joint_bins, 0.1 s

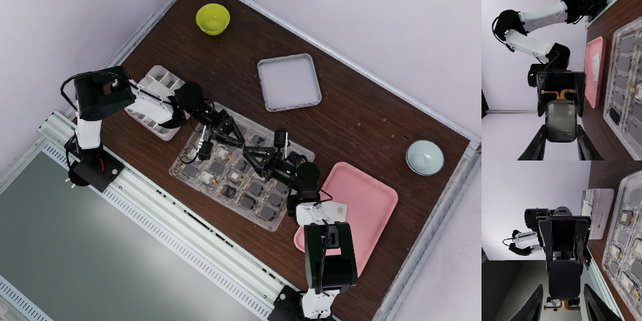R joints 40 112 47 65 -56 90, 252 -10 167, -11 99 0, 0 0 -100, 46. L joints -37 113 46 67 58 89, 265 23 165, -8 -100 0, 0 0 -100, 34. Camera -17 -179 1175, 23 16 -96, 58 -81 0

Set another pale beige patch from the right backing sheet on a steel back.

123 123 125 121 124 123 124 126 126 129 123 125 129 62
